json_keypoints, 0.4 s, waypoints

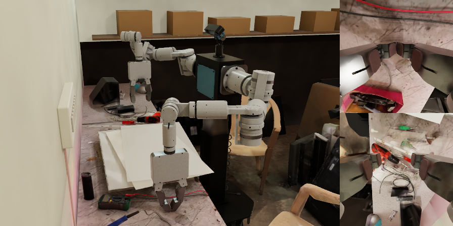R 360 -440 186, 1 2 -100, 100 -2 1, 101. L 545 563 4, -1 0 -100, -99 13 1, 15. Base. Camera 986 1628 876, -36 -87 -34, -92 38 0
{"right": {"points": [359.0, -441.7, 306.0, 299.5, -438.7, 185.6, 420.4, -440.7, 186.5]}, "left": {"points": [545.4, 563.4, 124.2, 527.3, 565.6, 4.3, 562.0, 560.9, 4.1]}, "base": [0.0, 0.0, 0.000]}

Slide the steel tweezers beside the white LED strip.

{"right": {"points": [358.9, -441.5, 305.8, 299.3, -438.5, 185.4, 420.3, -440.5, 186.3]}, "left": {"points": [549.9, 563.3, 124.2, 531.7, 565.9, 4.3, 566.5, 561.1, 4.1]}, "base": [-0.1, 0.0, 0.000]}
